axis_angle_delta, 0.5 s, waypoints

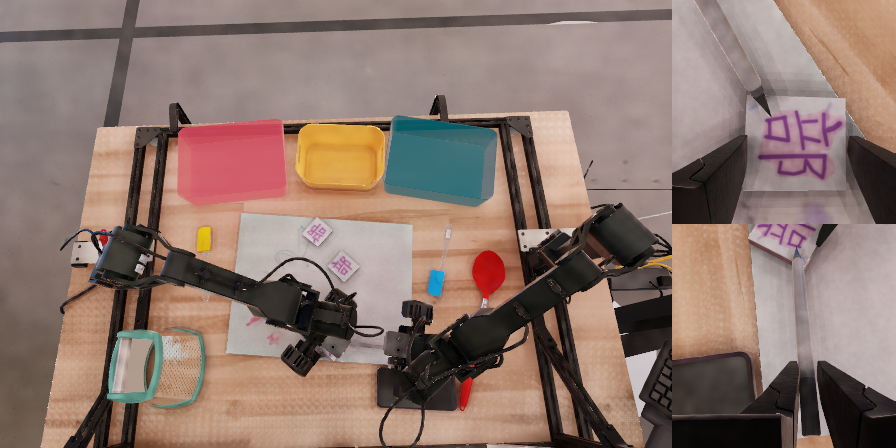R -175 -110 66, 8 48 -87, 98 -18 0, 8. L -154 16 22, -24 -30 -92, -78 63 0, 52. Camera -220 -9 972, 33 1 -94, -3 -100 -2

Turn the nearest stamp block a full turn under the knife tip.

right position: 0.0 0.0 0.0; gripper: 0.0
left position: 0.0 0.0 0.8; rotation: -0.01 0.14 0.99 4.5; gripper: 7.0
